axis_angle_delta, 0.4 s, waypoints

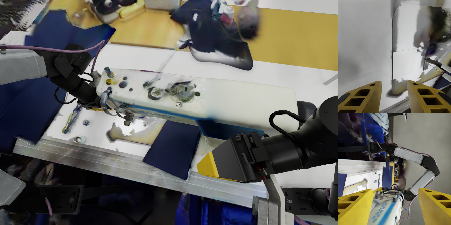R 73 -49 269, -19 95 -23, 1 23 97, 60. L 296 249 46, -16 -40 -90, -14 -89 42, 33. Camera 56 4 563, 39 4 -92, 0 -100 -4

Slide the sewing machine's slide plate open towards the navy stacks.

right position: 0.0 0.0 0.0; gripper: 6.0
left position: -0.1 -0.3 0.0; rotation: -0.46 0.65 -0.60 0.8; gripper: 3.4
